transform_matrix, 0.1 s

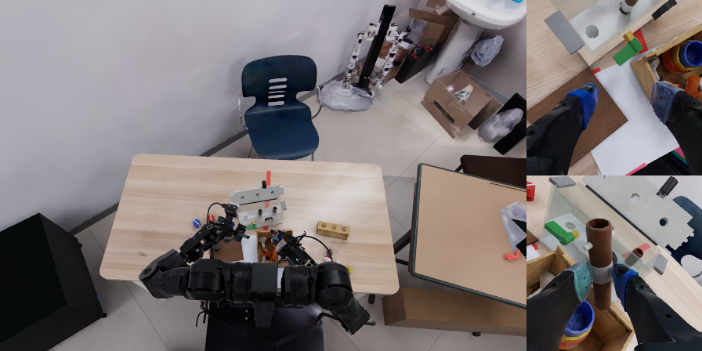R 254 -25 145, 76 62 -20, 63 -63 46, 16. L 269 120 159, 46 -36 -81, -39 -90 19, 44. Camera -176 15 1324, 50 2 -86, 4 -100 1
right matrix: -0.160 0.631 0.759 0.254 0.474 -0.625 0.620 -0.025 0.866 0.459 -0.199 0.145; gripper: 0.016
left matrix: 0.800 -0.386 0.459 0.269 -0.228 -0.904 -0.362 0.120 0.555 0.185 -0.811 0.159; gripper: 0.044

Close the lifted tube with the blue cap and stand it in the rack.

right matrix: -0.160 0.631 0.759 0.254 0.473 -0.626 0.620 -0.025 0.866 0.459 -0.199 0.145; gripper: 0.003
left matrix: 0.856 -0.283 0.433 0.279 -0.166 -0.943 -0.289 0.154 0.490 0.176 -0.854 0.144; gripper: 0.045
